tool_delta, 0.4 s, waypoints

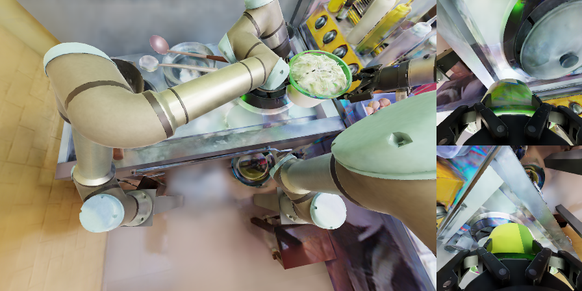R 473 494 391, -50 80 33, -54 0 -84, 88. L 283 497 464, 59 80 -9, 14 0 99, 88. Camera 740, -1 95 31, 100 1 0

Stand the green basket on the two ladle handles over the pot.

R439526526498501499500 L544500444499499498500
